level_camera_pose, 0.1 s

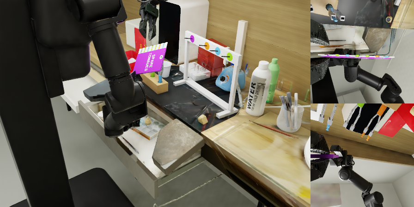R -97 587 1241, 8 -57 81, -72 -60 -35, 7. L -44 460 1356, -7 67 -74, -71 -55 -44, 26. Camera 737, -1 52 85, 100 1 0
R476647560508443581428440465007 L489615589493567426429445456026

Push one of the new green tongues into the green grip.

R476647560508442581428440464000 L489616585488561422428440464026
